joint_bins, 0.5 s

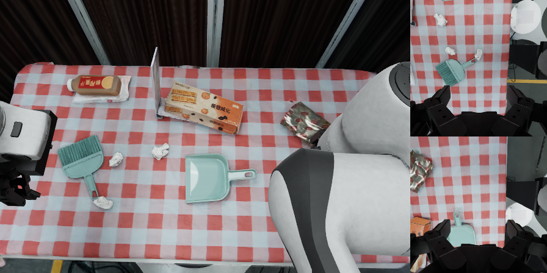R joints -1 -41 1 -154 0 113 46, 330 -253 313, -1 -1 -100, -100 2 1, 85. L joints -1 -41 0 -153 0 112 44, 332 248 323, 1 1 -100, -100 0 -1, 85. Camera 176 -57 872, 40 1 -92, 4 -100 1

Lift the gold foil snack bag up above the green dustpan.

119 167 127 133 127 163 141 255 128 128 128 128 128 128 128 255
